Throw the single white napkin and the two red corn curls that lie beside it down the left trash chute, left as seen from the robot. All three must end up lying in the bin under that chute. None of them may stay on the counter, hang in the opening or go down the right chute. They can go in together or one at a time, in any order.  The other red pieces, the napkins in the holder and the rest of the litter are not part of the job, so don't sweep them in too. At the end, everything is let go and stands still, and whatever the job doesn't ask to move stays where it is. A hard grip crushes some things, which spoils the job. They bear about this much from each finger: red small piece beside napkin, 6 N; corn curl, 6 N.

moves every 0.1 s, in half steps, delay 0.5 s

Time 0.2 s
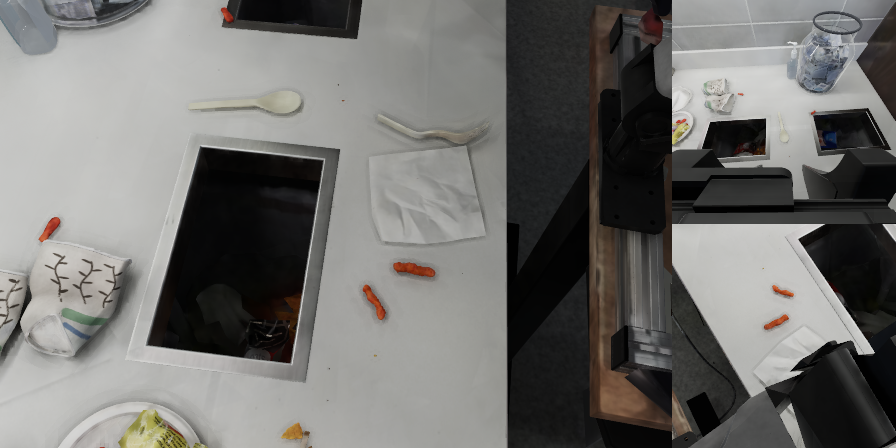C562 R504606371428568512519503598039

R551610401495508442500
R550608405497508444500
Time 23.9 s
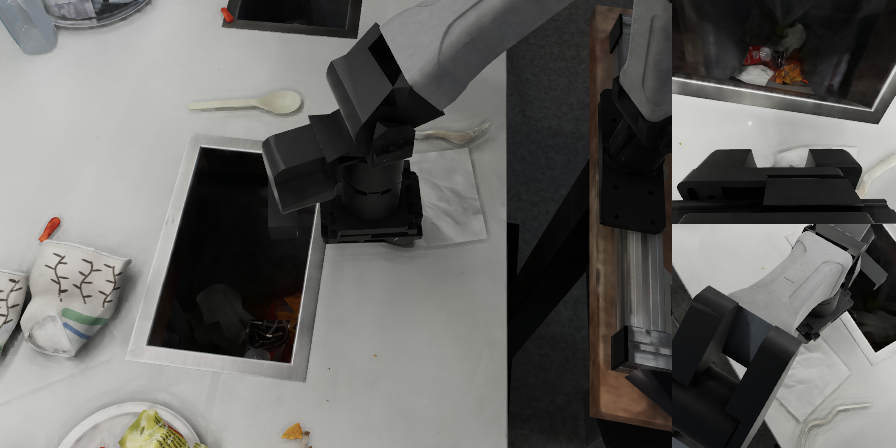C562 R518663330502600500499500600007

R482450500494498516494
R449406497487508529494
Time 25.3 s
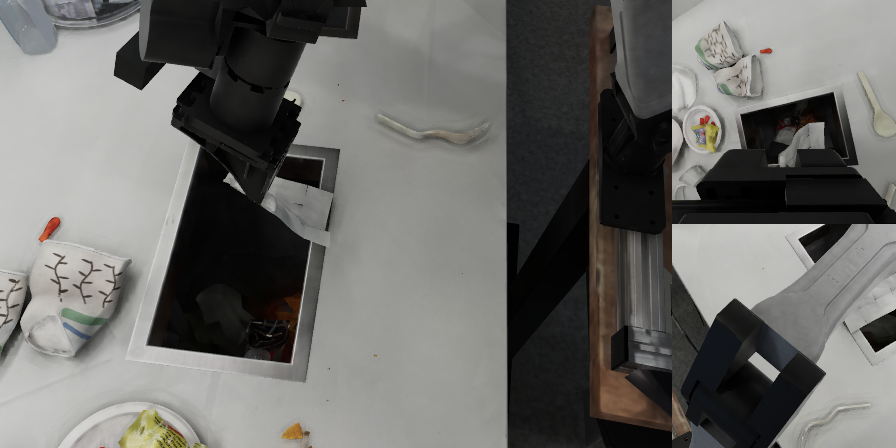C562 R470645328464593490546527585007

R494486497497512500494
R499488499499508501494
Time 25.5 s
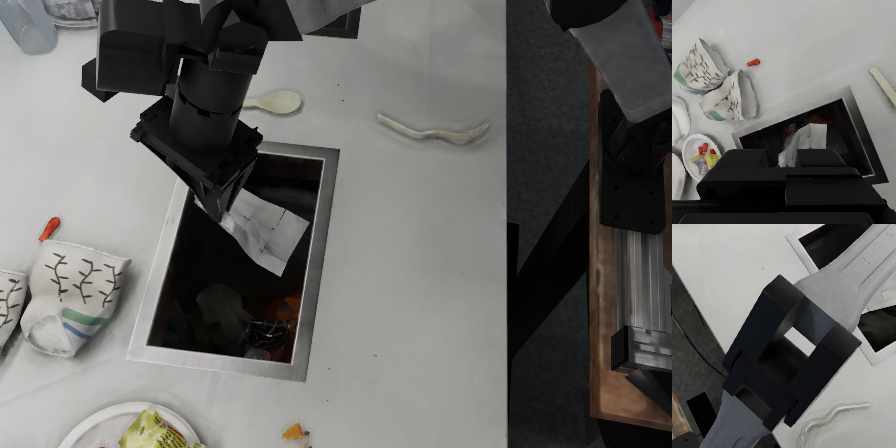C562 R468654328470595492560526576007

R501488501
R501488501
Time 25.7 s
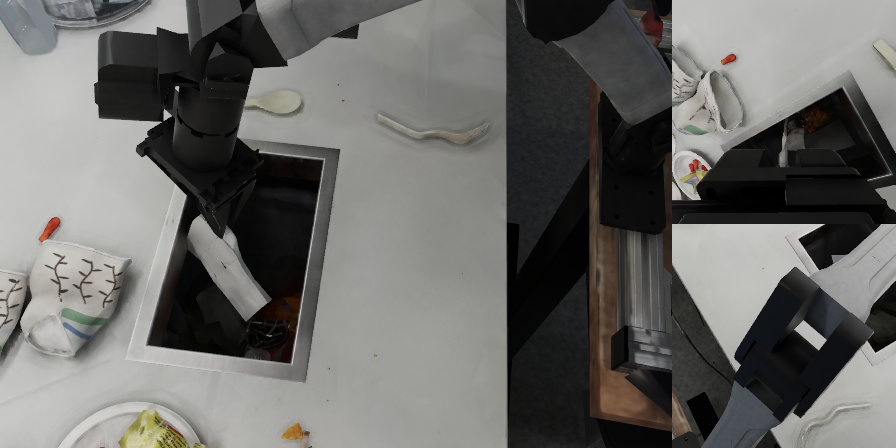C562 R467656327471595492566526571007

R504486501
R504486501
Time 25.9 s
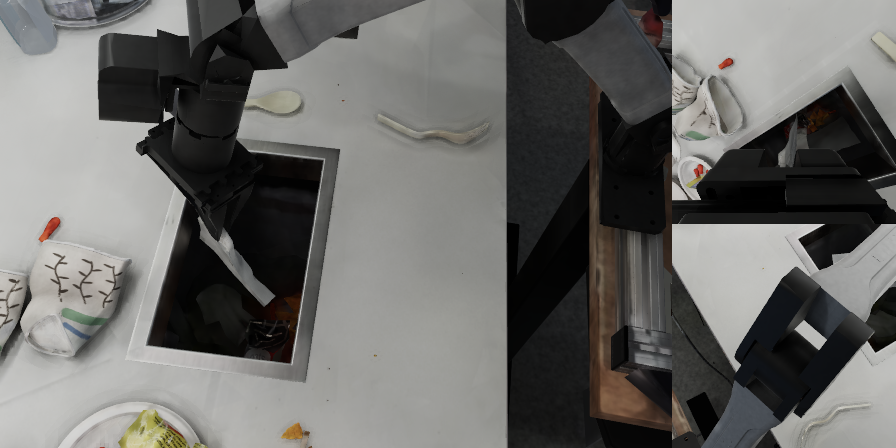C562 R467656327470595492567527569007

R504486501
R504486501
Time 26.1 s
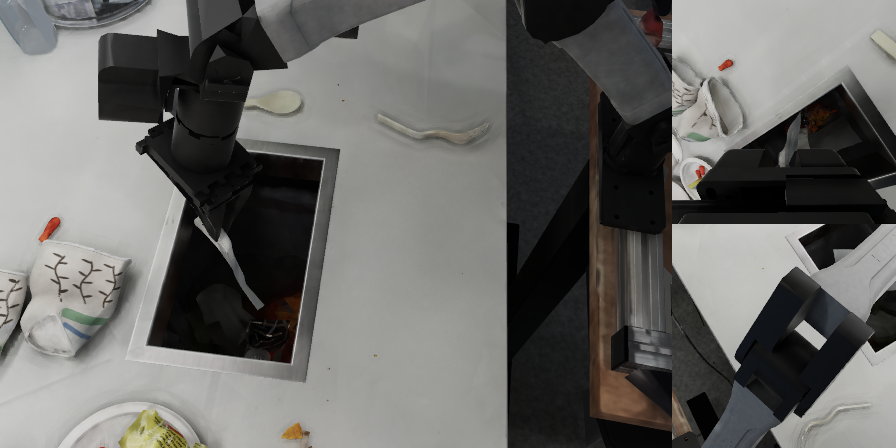C562 R466656327470595492568528568007

R504486501
R504486501
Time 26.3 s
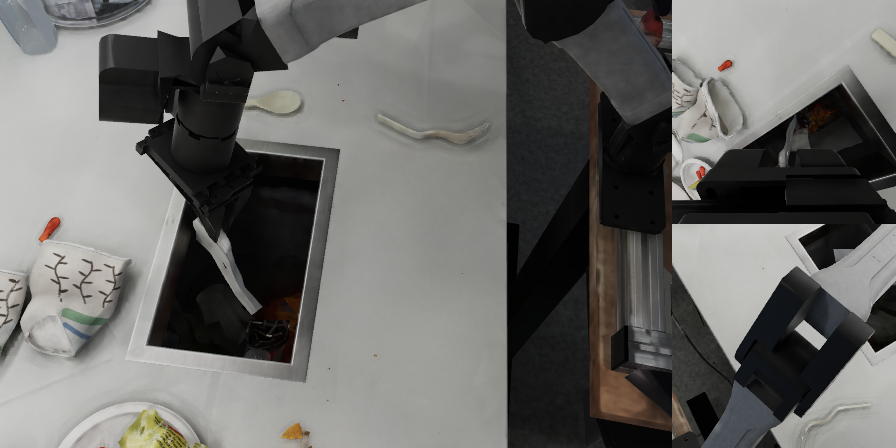C562 R466656327470595492568528568007

R504488501
R504488501
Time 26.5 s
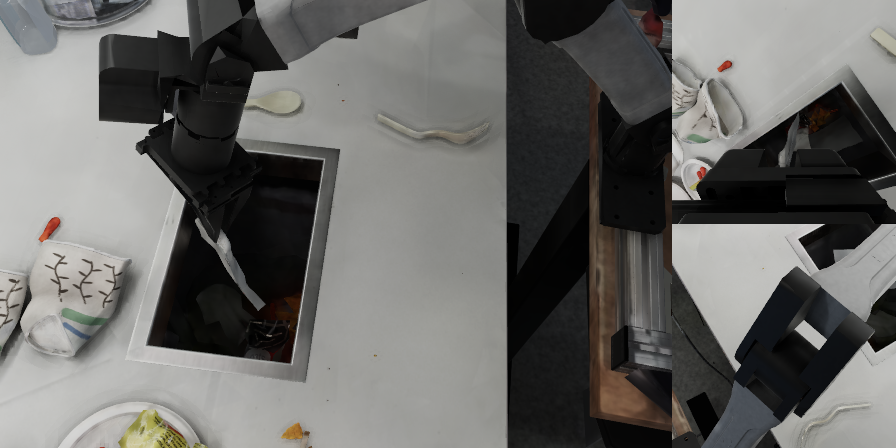C562 R466656327470595492569528567007

R504488501
R504488501
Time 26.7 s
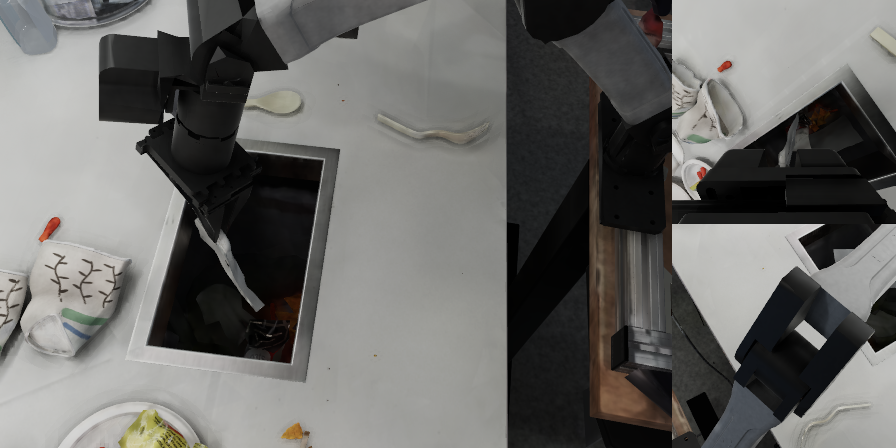C562 R466656326470595492569528567007

R503488500500500500528
R501490501500500500528
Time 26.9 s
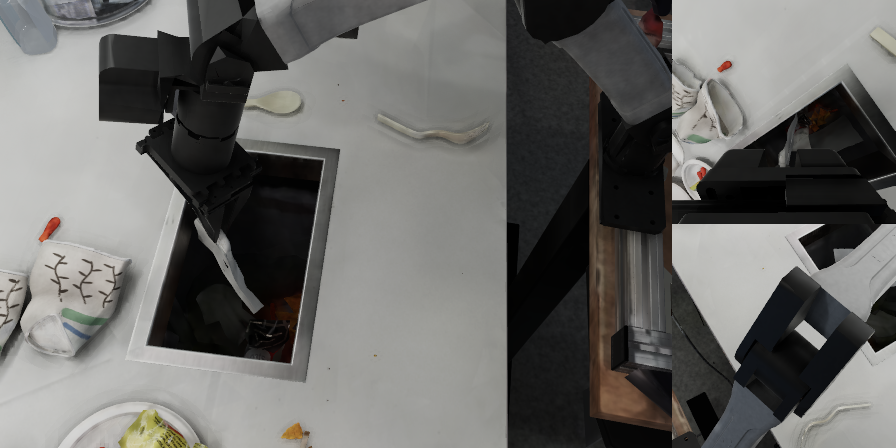C562 R466656327470595492569528567007

R500494500500500500524
R497496500
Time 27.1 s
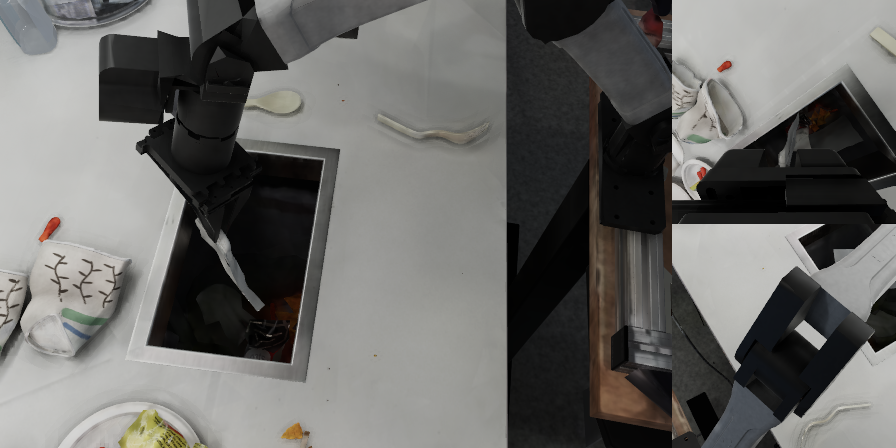C562 R467656327470595492569527567007

R496496499
R496496499
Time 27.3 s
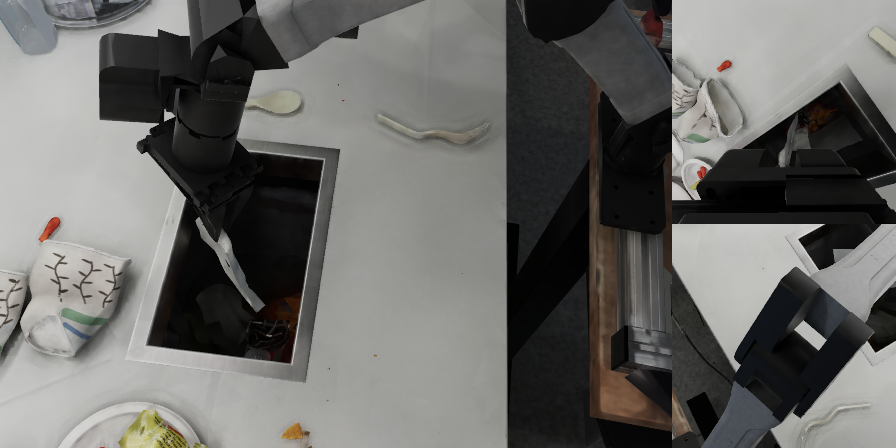C562 R467655327470595492569527567010

R493496499
R493496499
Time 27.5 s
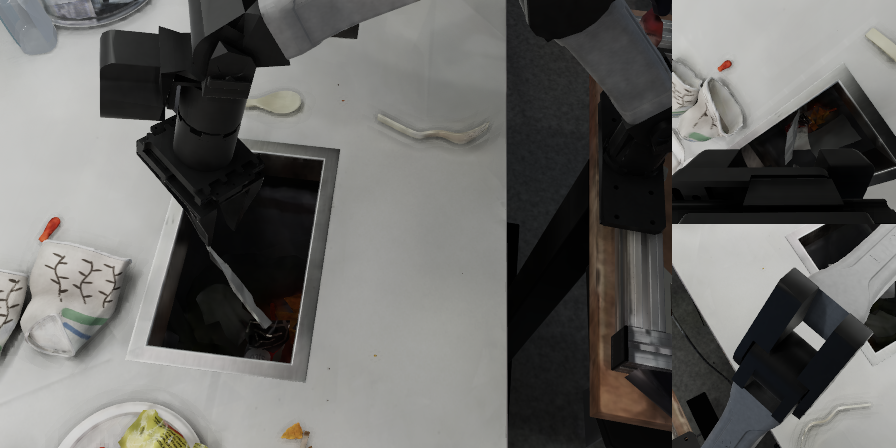C562 R467655327471595492569527567036

R501474499
R510456498
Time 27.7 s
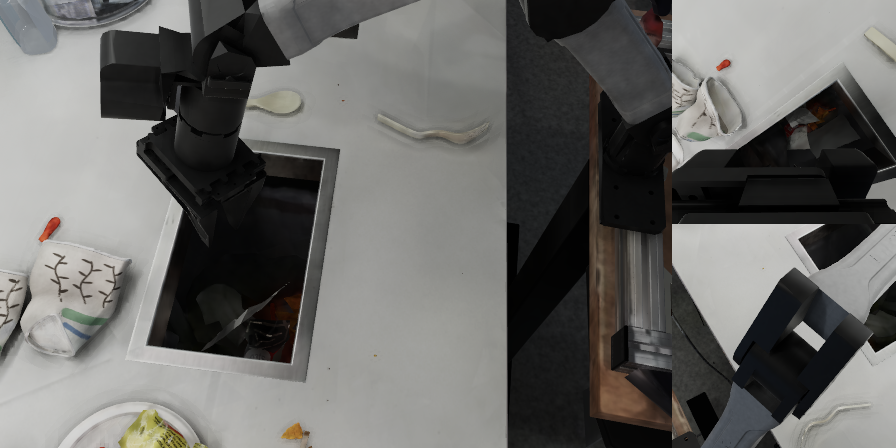C562 R468655327471595492569527567034

R550436499
R584418500
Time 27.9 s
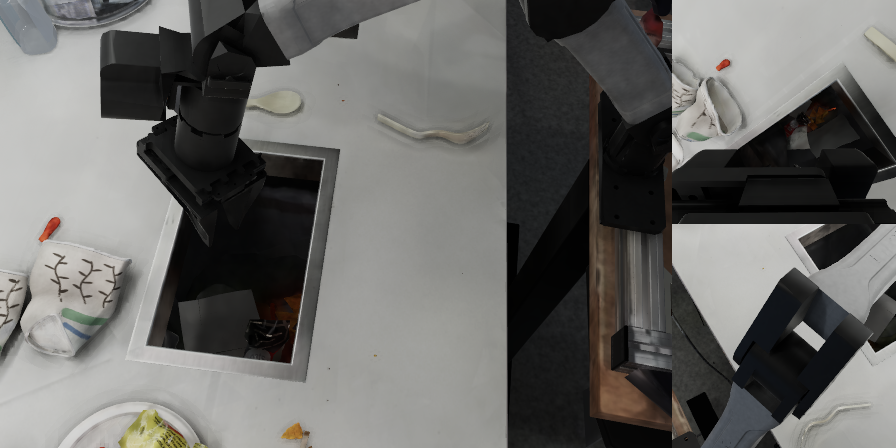C562 R468655327471595492569527567034

R605428500
R612454498
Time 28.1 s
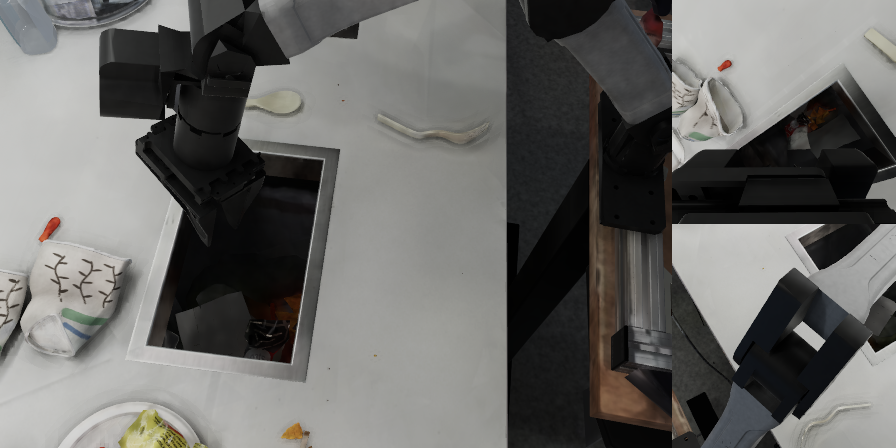C562 R467654327470595492569527567034

R583496494502498491500
R558526493502498489500
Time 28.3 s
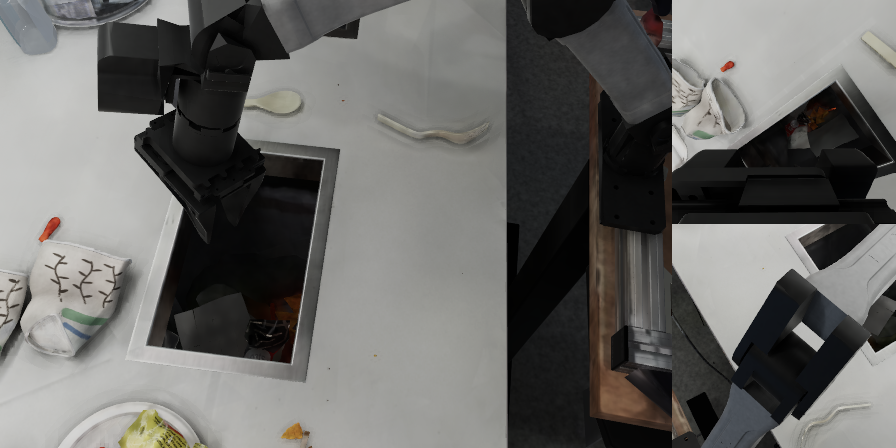C562 R470648327469595492569528567034

R531538495502498489500
R521538497502500489500
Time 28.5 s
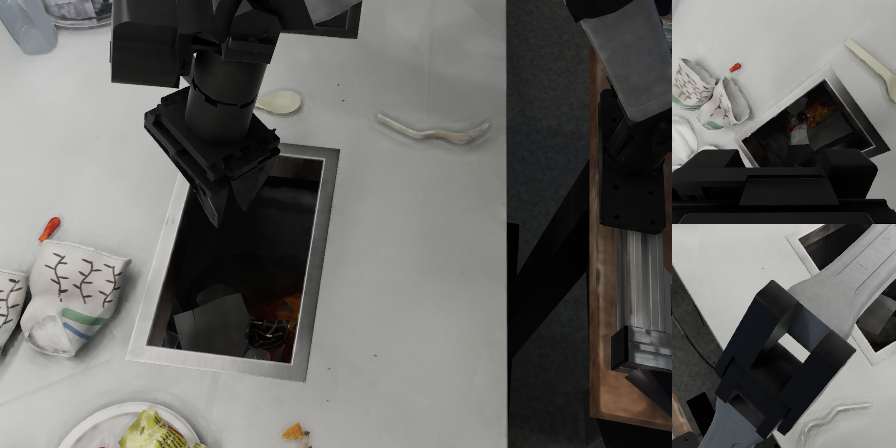C562 R477638328466594492568531566034

R511526497501500493500
R510524495
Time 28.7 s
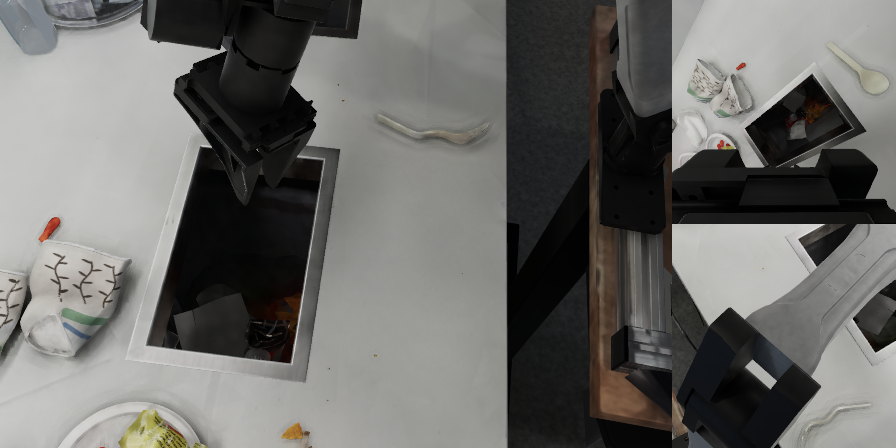C562 R483634328465593491568532566034

R510524495
R510522495
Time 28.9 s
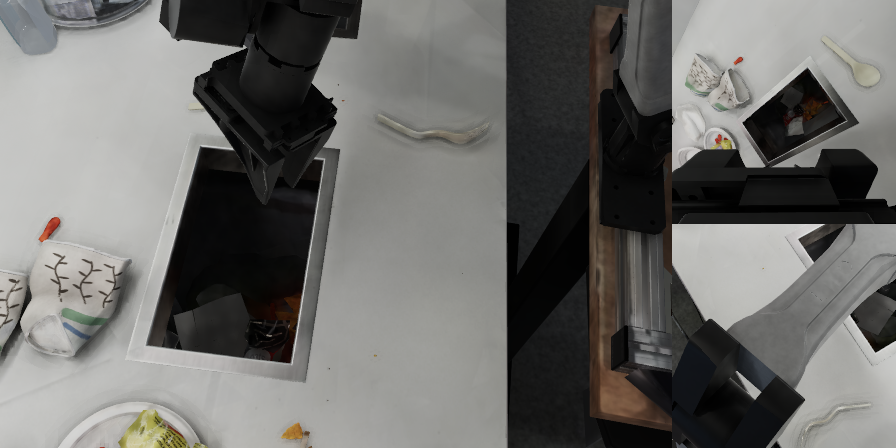C562 R485636328467594492568530567034

R510520495
R504516496
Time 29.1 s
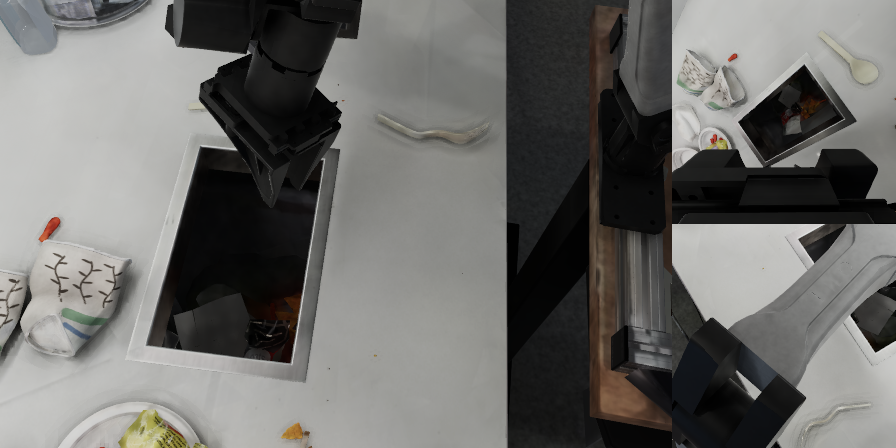C562 R485636328468594492569529567034

R500512497
R497506497
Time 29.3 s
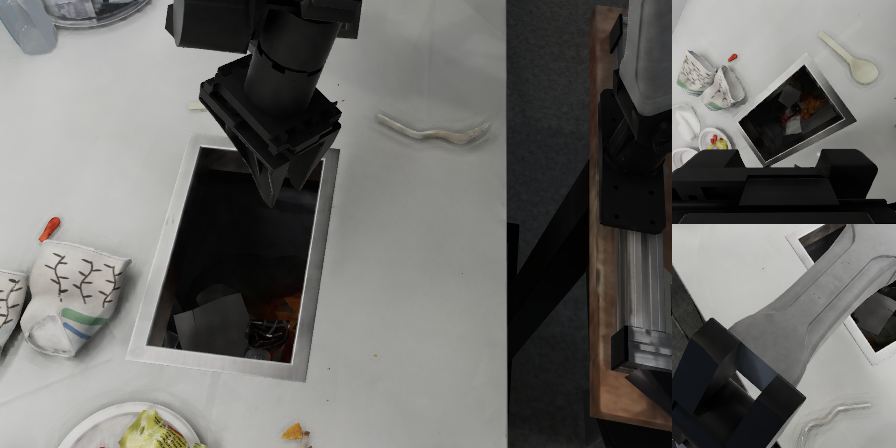C562 R486636328468594492569529566034

R496506499
R496506499
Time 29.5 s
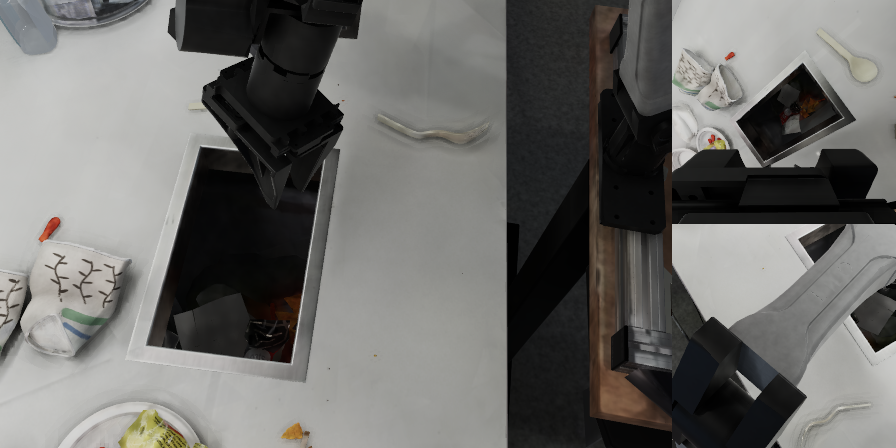C562 R487638328469595492569528567034

R497506500
R497506500
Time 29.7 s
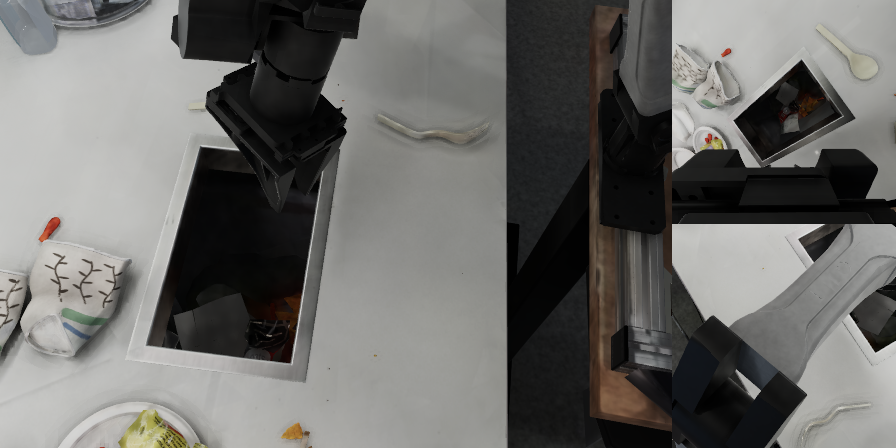C562 R487638327470595492569527567034

R496506499
R494502500
R494502500
R496502499
R497502500
